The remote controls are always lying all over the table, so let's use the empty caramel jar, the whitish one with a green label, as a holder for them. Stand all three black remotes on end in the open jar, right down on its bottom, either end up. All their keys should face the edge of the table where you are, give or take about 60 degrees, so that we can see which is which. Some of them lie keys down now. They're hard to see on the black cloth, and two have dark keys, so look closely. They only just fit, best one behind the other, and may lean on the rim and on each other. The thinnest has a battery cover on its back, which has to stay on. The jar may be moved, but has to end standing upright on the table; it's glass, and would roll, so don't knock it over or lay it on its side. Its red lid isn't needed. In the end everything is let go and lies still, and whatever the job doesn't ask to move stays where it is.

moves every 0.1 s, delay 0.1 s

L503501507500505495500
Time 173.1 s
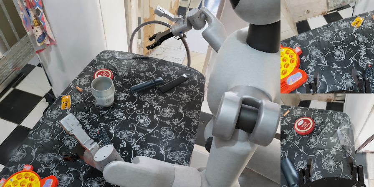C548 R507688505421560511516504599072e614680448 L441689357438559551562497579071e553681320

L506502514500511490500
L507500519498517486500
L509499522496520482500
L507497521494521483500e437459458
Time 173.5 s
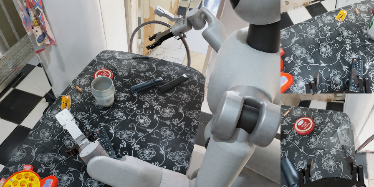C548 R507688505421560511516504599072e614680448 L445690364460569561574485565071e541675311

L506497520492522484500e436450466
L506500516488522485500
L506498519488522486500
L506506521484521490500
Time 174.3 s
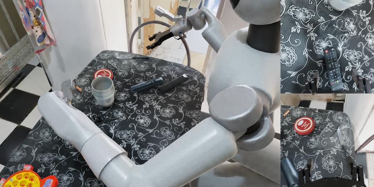C548 R507688505421560511516504599072e614680448 L453699386516593534592473530071e498637307

L507527515491495509500
L502536506486488515500e486468510
L503536501485486515500e490478512
L505534498485486514500e494491513
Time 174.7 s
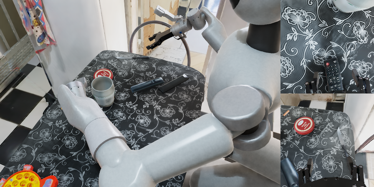C548 R507688505421560511516504599072e614680448 L455709394505597525592486536071e493632313

L505525494488490511500e496495510
L505516493491494507500e498497506
L503507496495498503500
hold
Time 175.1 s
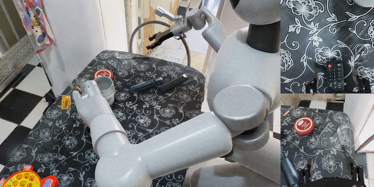C548 R507688505421560511516504599072e614680448 L456716393493599514589500546071e492630316

hold
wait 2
L501513499496501498493
L502526497491503496493
L502526498493502496495
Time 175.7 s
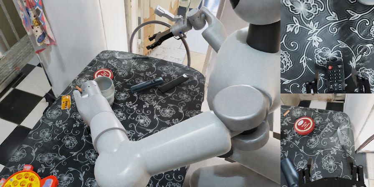C548 R507688505421560511516504599072e614680448 L457720393495599509589500545067e491630319

L499521500496501499500
L499512499498500500460e496490511
L503504500500500499460e495485507
L496498498499501501460
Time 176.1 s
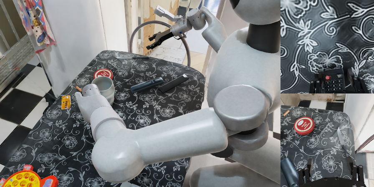C548 R507688505421560511516504599072e614680448 L457727393498600505590500544046e490629326

L499499499500501500461
L500500500500500500461
L499500500500500500461
hold
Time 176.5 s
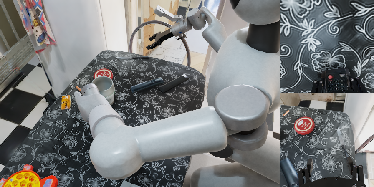C548 R507688505421560511516504599072e614680448 L457726392497600504590501543040e489627327

hold
hold
hold
L500488501503499502490
L500475501506499503490
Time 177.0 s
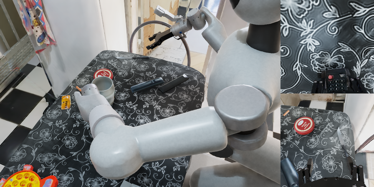C548 R507688505421560511516504599072e614680448 L457726392497600505590500543040e489626325

L499454506513498506490
L499440510517496508490e506476454
L500434514518496509490e508475458
L500435516518497510490
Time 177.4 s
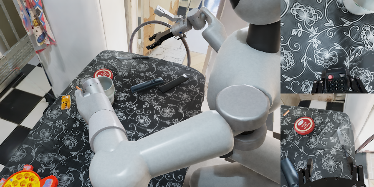C548 R507688505421560511516504599072e614680448 L457707396488597523588500547040e491621311

L502436522519497510490
L502437525519496511490
L503440531520496512490
L504442534521496512490
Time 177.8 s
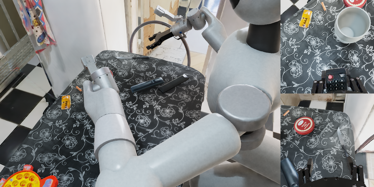C548 R507688505421560511516504599072e614680448 L457681406471583547585501553040e495616300

L504458527516498509490
L504475518510499506490e501509499
L501489508505499503490e501508500
L502497503
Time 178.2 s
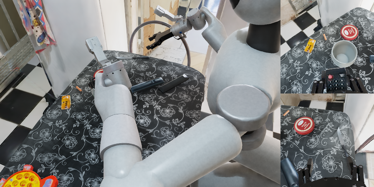C548 R507688505421560511516504599072e614680448 L458666415459568561583500556040e497617298

hold
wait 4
L501488511505499503490
L501477521511497507490
L503472533517497512490
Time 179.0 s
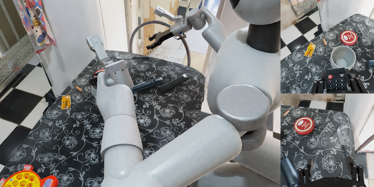C548 R507688505421560511516504599072e614680448 L457662419455562564582500557040e496618299

L503471540521496514490
L503482540521496514490
L501493537521496515490
L497510530520496515490e503545529
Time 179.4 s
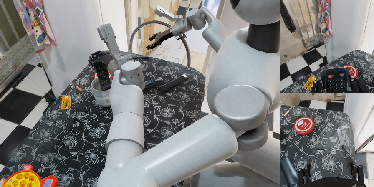C548 R507688505421560511516504599072e614680448 L456649435439527575578501563040e495627306

L494522526520496515490e509550531
L491546516509494505490
L492562511497493497490
L492559508495494496490
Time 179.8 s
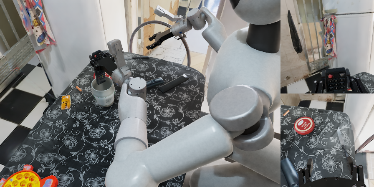C548 R507688505421560511516504599072e614680448 L452659444432501573573500568040e497643318

L494558508495495495490e514528520
L495551506495496496490e515526516
L496544505497497496490
L497533503498498497490
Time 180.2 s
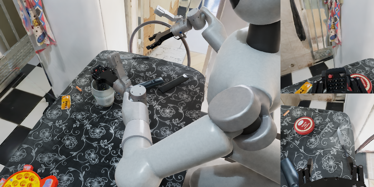C548 R507688505421560511516504599072e614680448 L449681446427510568568500573040e501652326

L499528502498499498490
L500519501
L501513501
L501506501
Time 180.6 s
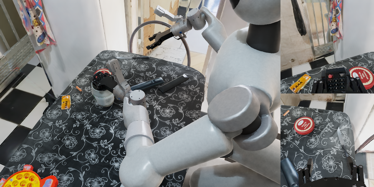C548 R507688505421560511516504599072e614680448 L448690447426513566567500574040e503655329

L502503501
L501501501
hold
L501501501
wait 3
L501501500499500499527
L501500499499500499527
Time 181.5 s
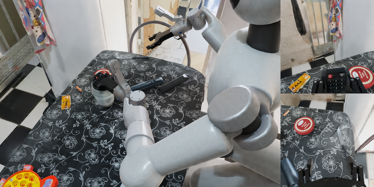C548 R507688505421560511516504599072e614680448 L449691447426513567567500574041e503656329

L500499499500500500524
L499500499500500500507
hold
hold
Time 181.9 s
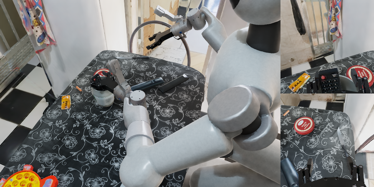C548 R507688505421560511516504599072e614680448 L449691447427513567567500574066e503655329

hold
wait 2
R500505483500495496500 L509491490500506499500
R500509467499491492500 L518483480499511499500
R501517451500485486500 L522475464498513499505
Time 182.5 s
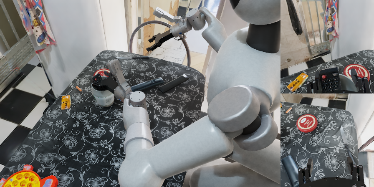C548 R507690500423563507512504599072e615679450 L452689445431515571572499570066e503653323

R502524443501480482500 L528471456498516499505
R502530448503477481500 L525470449498515500500
R502532458505477481500 L523472448498513499500e520466435
R502537472507478481500 L522473447498512499500e527465439
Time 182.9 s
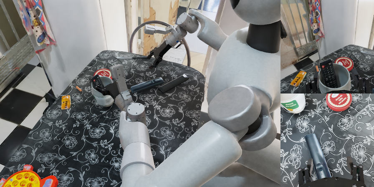C548 R508701478442580488483503599072e618674463 L464678427450518584586500551070e505639298

R501540482508478481500 L520473445499511499500
R500530493507484486500 L518474444499510500500
R498518502506490492500 L516473444498509501500
R498508502503496497500 L515474444498509501500
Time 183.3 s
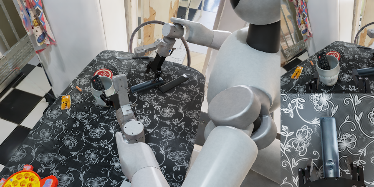C548 R509715470466593483458501591072e611667478 L474667405466520592594499535070e518622276

R499501502e499492510 L514474443499509501500
Re501491510 L513475443499508501500
R501500504 L513475443498507501500
L509482457498505501500
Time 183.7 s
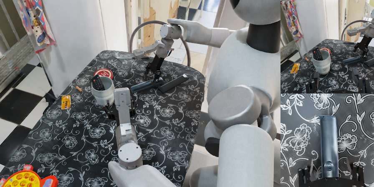C548 R509716471468593484456501590072e610664482 L483657382480522596598499520070e537605265

L504488471499502501500
L501494486
L497498495e500493501
L498499499e497496501
